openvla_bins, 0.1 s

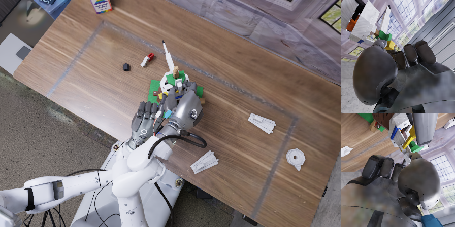R 30 -90 709, -20 -57 80, -97 25 -6, 11, tips -32 -156 234, -32 -174 235, -13 -152 139, 9 -147 136, 26 -157 126. L -23 -59 739, 33 -92 21, 0 -22 -98, 15, tips -33 146 235, -33 170 235, -12 143 142, 9 141 144, 23 151 131. Camera 956, 0 -23 -97

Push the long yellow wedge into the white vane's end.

128 128 128 128 128 128 0 128 128 128 128 128 128 128 128 128 128 128 128 128 128 128 129 127 128 128 128 128 0 128 128 128 128 128 128 128 128 128 128 128 128 128 128 128
